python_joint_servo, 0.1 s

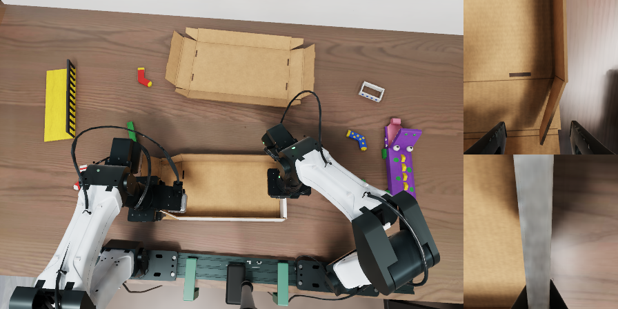R joints 33 95 53 -53 -3 29, 204 -110 42, -9 0 -100, 5 -100 -1, 8. L joints -1 63 35 -62 19 89, 141 193 86, -1 -33 -94, -100 -2 1, 45. Camera 10 23 925, 31 1 -95, 6 -100 1
right.servo_j([0.584, 1.656, 0.931, -0.924, -0.050, 0.512])
right.gripper.move(0.008)
left.servo_j([-0.023, 1.098, 0.602, -1.088, 0.332, 1.548])
left.gripper.move(0.045)

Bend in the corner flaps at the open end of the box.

right.servo_j([0.565, 1.675, 0.909, -0.908, -0.045, 0.511])
right.gripper.move(0.000)
left.servo_j([-0.024, 1.106, 0.503, -0.974, 0.342, 1.529])
